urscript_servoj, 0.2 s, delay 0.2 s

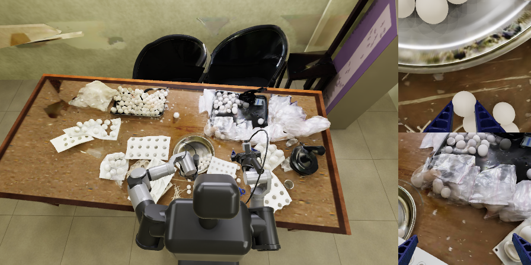R joints -11 -7 -6 -139 -14 86 -93, 442 -212 232, 82 13 -56, 17 -99 2, 103. L joints -55 40 -63 -98 59 85 41, 316 111 34, 0 0 -100, -31 -95 0, 23. Camera -90 9 1426, 48 3 -88, 1 -100 -2
servoj([-0.1896, -0.1238, -0.0974, -2.4272, -0.2381, 1.5062, -1.6285]) # right
rq_move(0) # right
servoj([-0.9620, 0.7025, -1.0938, -1.7153, 1.0266, 1.4916, 0.7076]) # left
rq_move(197) # left

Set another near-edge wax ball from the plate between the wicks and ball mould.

servoj([-0.9487, 0.6967, -1.1039, -1.7137, 1.0093, 1.4766, 0.7006]) # left
rq_move(213) # left
